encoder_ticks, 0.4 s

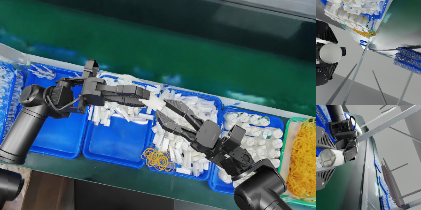R joints -19 -94 58 -122 -93 -22 29, 435 -203 277, 56 82 -15, 71 -56 -43, 37. L joints -50 10 -45 -46 161 69 31, 466 -152 269, -13 -99 -2, 37 -7 93, 39. Camera 424 -180 920, 3 -1 -100, -1 -100 1
1831,980,2706,665,990,1801,2375,37,1478,2164,1532,1529,3884,2829,2401,39

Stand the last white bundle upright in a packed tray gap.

1830,981,2705,665,991,1802,2373,26,1475,2163,1528,1531,3888,2833,2403,54
